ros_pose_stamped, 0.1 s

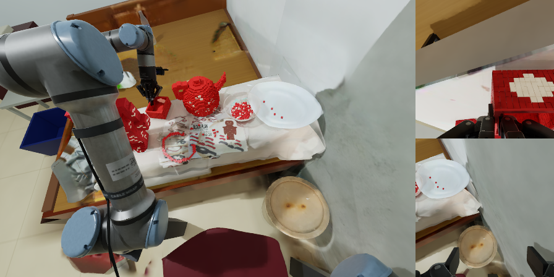R 266 -334 413, 47 -1 -88, -1 -100 1, 87. L 542 536 52, -64 -5 -76, 7 -100 0, 7. Camera 121 27 654, 42 25 -88, 27 -95 -14
right_pose: {position: {x: 0.2660, y: -0.3344, z: 0.4126}, orientation: {x: 0.970, y: -0.002, z: 0.245, w: 0.005}}
right_gripper: {position: 0.0871}
left_pose: {position: {x: 0.5417, y: 0.5357, z: 0.0519}, orientation: {x: 0.938, y: 0.032, z: -0.344, w: 0.014}}
left_gripper: {position: 0.0067}

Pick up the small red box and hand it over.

left_pose: {position: {x: 0.5425, y: 0.5360, z: 0.0707}, orientation: {x: 0.939, y: 0.031, z: -0.343, w: 0.014}}
left_gripper: {position: 0.0002}
